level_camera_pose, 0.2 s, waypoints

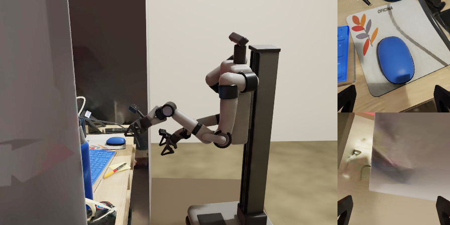R -42 1000 2092, -72 69 6, -14 -23 96, 89. L -194 739 1748, -79 56 26, 32 1 95, 83. Base. Camera 821, 0 34 94, 100 0 0
R489750773428569506486477596089 L452685687421556526532501595083 B500500500

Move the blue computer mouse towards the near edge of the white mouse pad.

L452685687422556526532501595083
